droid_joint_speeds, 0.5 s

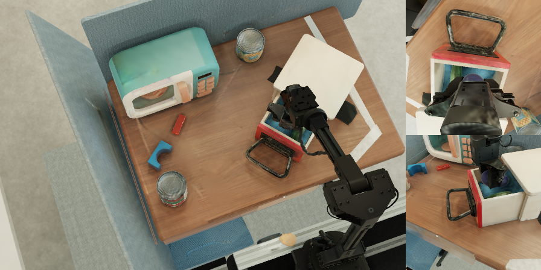R joints -2 9 24 3 55 -146, 302 -8 85, 1 0 -100, 65 76 1, 34. Camera -16 285 1266, 28 -9 -96, -30 -95 0

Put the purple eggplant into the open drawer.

[-0.01, 0.00, 0.00, 0.01, -0.01, -0.01, 0.00]
